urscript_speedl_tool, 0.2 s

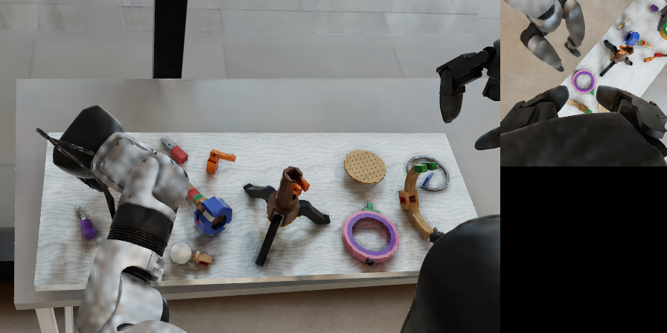R 300 485 463, -39 89 -25, -73 -12 68, 32, tips -21 78 124, -19 118 116, -53 60 56. L -63 675 536, 38 86 34, -66 0 75, 72, tips 7 41 129, 8 124 134, 42 40 58. Camera 780, 11 78 62, 99 -14 0

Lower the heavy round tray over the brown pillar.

speedl(in_tool([0.000, 0.000, 0.000, 0.00, 0.00, 0.00]), a=5) # right
rq_move(153) # right
set_thumb([0.000, 0.000, 0.000]) # right
set_index([0.000, 0.000, 0.000]) # right
set_middle([0.000, 0.000, 0.000]) # right
speedl(in_tool([-0.056, -0.028, -0.059, 0.15, -0.04, 0.38]), a=5) # left
rq_move(179) # left
set_thumb([0.000, 0.000, 0.000]) # left
set_index([0.000, 0.000, 0.000]) # left
set_middle([0.000, 0.000, 0.000]) # left
